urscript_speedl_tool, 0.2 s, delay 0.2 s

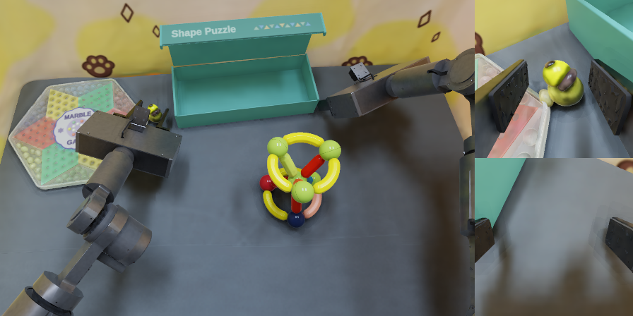R 225 616 430, -24 85 47, 89 -1 46, 94. L -187 609 388, 7 52 85, 95 22 -22, 50. Camera 647, -1 91 41, 100 1 0

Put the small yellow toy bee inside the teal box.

speedl(in_tool([0.000, 0.000, 0.000, 0.00, 0.00, 0.00]), a=5) # right
rq_move(1) # right
speedl(in_tool([-0.007, 0.005, 0.002, 0.00, 0.00, 0.00]), a=5) # left
rq_move(120) # left
